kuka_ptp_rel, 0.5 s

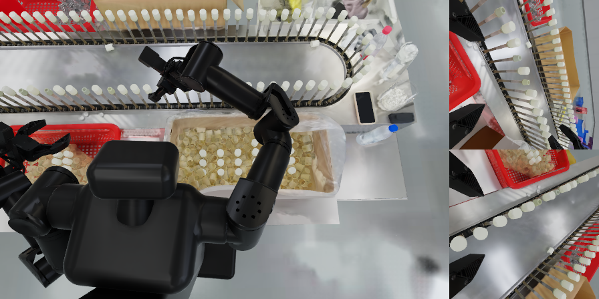R joints -68 -20 63 -100 -67 71 0, 457 120 409, 20 56 -80, 94 -35 -1, 96. L joints 33 7 61 -139 2 41 -76, 259 443 412, 75 -30 -59, -38 -93 0, 103. Camera 30 -177 1322, 22 2 -98, 10 -100 0

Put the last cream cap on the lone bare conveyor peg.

R: PTP_REL {A1 0.44, A2 -0.38, A3 -0.61, A4 -0.88, A5 -0.47, A6 0.12, A7 -0.58}
R: GRIP(103.0)
